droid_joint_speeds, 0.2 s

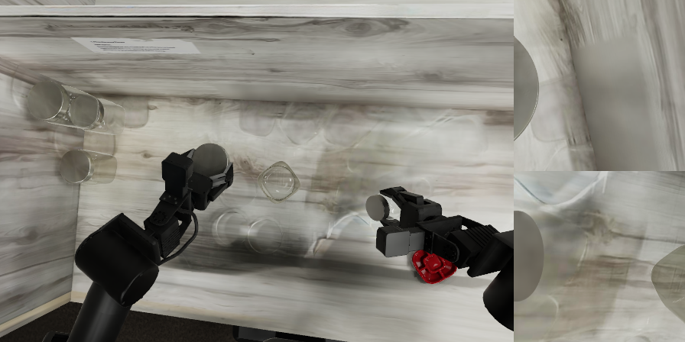R joints -26 -71 76 -133 -2 37 23, 263 -160 97, 21 43 -88, 96 7 26, 56. L joints 32 34 2 -139 40 54 15, 338 234 149, 68 -19 -70, -27 -96 0, 85. Camera 312 30 842, 1 14 -99, 7 -99 -14

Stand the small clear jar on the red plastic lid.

[0.46, -0.60, -0.09, 0.17, -0.49, -1.18, -0.86, 0.86, 0.00, 0.00, 0.00, 0.00, 0.00, 0.00, 0.00, 0.59]
